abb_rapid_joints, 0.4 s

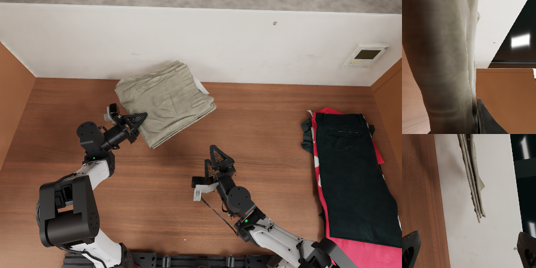R joints 42 82 21 56 16 -79, 321 -21 195, 90 44 -6, 13 -14 98, 91. L joints 13 108 50 53 62 -87, 455 203 200, 65 -76 -2, 3 0 100, 14. Camera 69 15 904, 42 -1 -91, 2 -100 2
T_ROB_R: MoveAbsJ [41.6,81.5,21.5,55.9,15.8,-78.7], vmax, fine, tool0;
T_ROB_R: g_MoveTo 91.2;
T_ROB_L: MoveAbsJ [12.8,107.7,50.0,52.8,62.1,-87.1], vmax, fine, tool0;
T_ROB_L: g_MoveTo 13.6;

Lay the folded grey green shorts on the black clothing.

T_ROB_R: MoveAbsJ [44.7,87.0,24.4,61.0,19.0,-86.5], vmax, fine, tool0;
T_ROB_L: MoveAbsJ [12.8,108.6,50.9,54.8,70.6,-86.3], vmax, fine, tool0;
T_ROB_L: g_MoveTo 0.0;
